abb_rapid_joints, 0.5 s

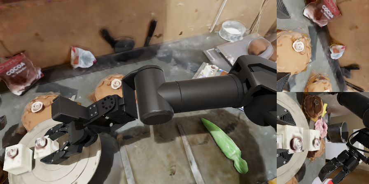R joints -94 -21 91 -108 -83 26 13, 328 261 232, -13 87 -47, 99 15 0, 49. L joints -5 53 35 -122 32 79 -45, 477 447 218, 75 -31 -58, -37 -93 1, 108. Camera 148 30 709, 57 -9 -82, -16 -99 0
T_ROB_R: MoveAbsJ [-93.7,-21.3,90.7,-107.8,-83.4,25.8,12.6], vmax, fine, tool0;
T_ROB_R: g_MoveTo 49.0;
T_ROB_L: MoveAbsJ [-4.5,52.7,35.0,-122.4,32.1,79.1,-44.7], vmax, fine, tool0;
T_ROB_L: g_MoveTo 108.0;

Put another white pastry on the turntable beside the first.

T_ROB_R: MoveAbsJ [-92.6,-20.6,91.7,-107.0,-82.0,24.8,12.7], vmax, fine, tool0;
T_ROB_R: g_MoveTo 76.6;
